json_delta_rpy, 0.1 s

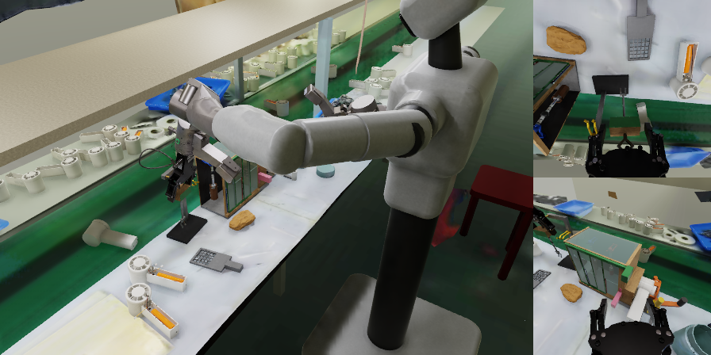R 396 29 183, 80 38 -46, 45 -89 5, 69. L 508 387 177, 27 4 -96, -14 99 0, 69. Camera -187 1022 825, 46 -69 -56, -84 -55 -1

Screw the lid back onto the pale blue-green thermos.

{"right": {"position": {"x": -10.9, "y": -11.6, "z": -13.9}, "rotation": {"roll": -3.7, "pitch": 4.3, "yaw": 4.5}, "grip": 1.00}, "left": {"position": {"x": -10.3, "y": -1.7, "z": 0.1}, "grip": 1.00}}
